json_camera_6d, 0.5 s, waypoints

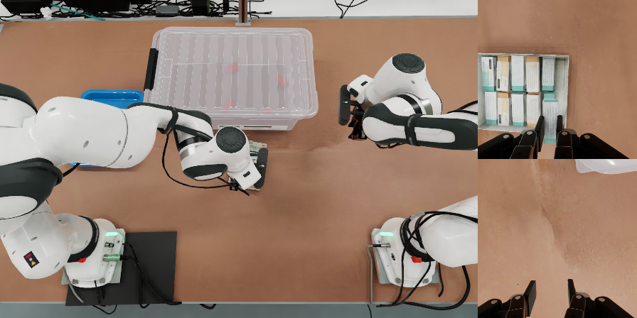R 389 -97 978, 0 35 94, 13 -93 34, 42. L -4 63 998, 4 31 95, -15 94 -30, 18. Camera 1040, -1 -35 -94
{"right": {"position": [0.389, -0.097, 0.978], "rotation": [-0.991, -0.121, 0.050, 0.131, -0.930, 0.343], "gripper": 0.042}, "left": {"position": [-0.004, 0.063, 0.998], "rotation": [0.988, 0.129, -0.090, -0.151, 0.940, -0.305], "gripper": 0.018}}

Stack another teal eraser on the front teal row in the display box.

{"right": {"position": [0.389, -0.096, 0.978], "rotation": [-0.991, -0.123, 0.051, 0.133, -0.930, 0.343], "gripper": 0.042}, "left": {"position": [0.006, 0.065, 1.014], "rotation": [0.991, 0.094, -0.091, -0.116, 0.956, -0.270], "gripper": 0.000}}
